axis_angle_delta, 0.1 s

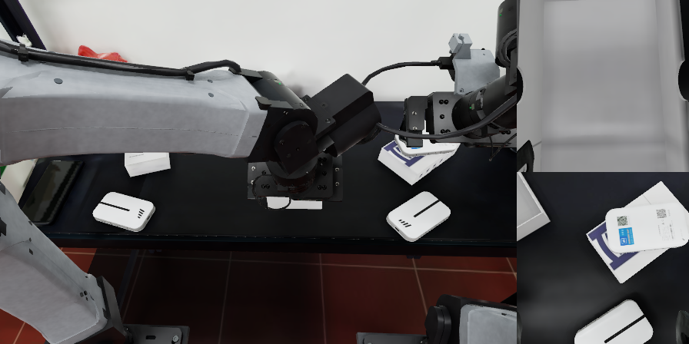R 282 -247 171, 56 6 -83, 4 -100 -5, 98. L 230 -36 106, 47 -8 -88, -6 -100 6, 86. Camera -94 -8 519, 65 6 -76, 4 -100 -4

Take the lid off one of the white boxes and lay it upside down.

right position: -1.3 -1.2 -1.0; rotation: -0.51 0.81 -0.30 5.4; gripper: 9.8
left position: 0.8 1.1 -0.8; rotation: 0.77 -0.34 0.54 6.6; gripper: 8.0
